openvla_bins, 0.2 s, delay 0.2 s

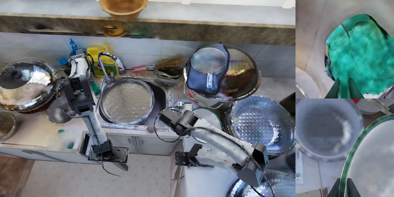R 204 114 806, 36 -4 93, 93 -2 -37, 7. L -395 -85 984, -35 43 83, 88 -16 45, 9. Camera 916, 0 -49 -87

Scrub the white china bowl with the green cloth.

140 149 150 120 139 134 0 124 130 135 132 127 129 0
